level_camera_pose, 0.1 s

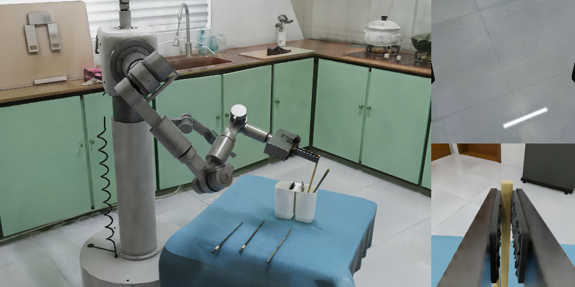R 361 669 1677, 89 28 -37, -39 1 -92, 6. L 77 948 2474, 71 66 24, 29 4 -96, 94. Base. Camera 930, 0 34 94, 100 0 0
R590667669589528463461501408006 L519737868571566524529504404094 B500500500

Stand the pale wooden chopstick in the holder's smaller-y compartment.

R590670669589528463461501408000
